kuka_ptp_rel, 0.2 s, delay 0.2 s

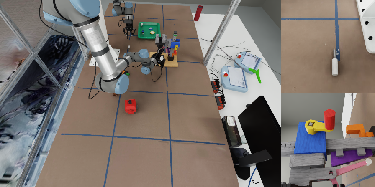R joints 29 -56 83 -169 277 -69, 550 -17 147, 47 88 -1, -2 0 -100, 8. L joints -13 -84 -111 -151 -100 2, 212 253 72, 2 -50 -86, -100 -1 -2, 34. Camera 410 -1103 1005, -3 57 -82, 100 6 1

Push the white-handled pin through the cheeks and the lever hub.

R: PTP_REL {A1 0.07, A2 0.05, A3 0.04, A4 -0.06, A5 -0.06, A6 0.05}
R: GRIP(0.0)
L: PTP_REL {A1 0.51, A2 -2.28, A3 1.17, A4 1.06, A5 0.48, A6 -0.12}
L: GRIP(34.0)
